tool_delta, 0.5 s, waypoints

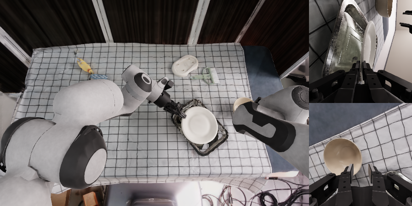R 416 750 264, 7 98 19, -32 20 -92, 30. L 132 811 289, 76 48 -44, 42 -88 -23, 5. Camera 873, 0 92 40, 100 0 0

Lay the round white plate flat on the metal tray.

R500500503500500500501 L502498502500500500497
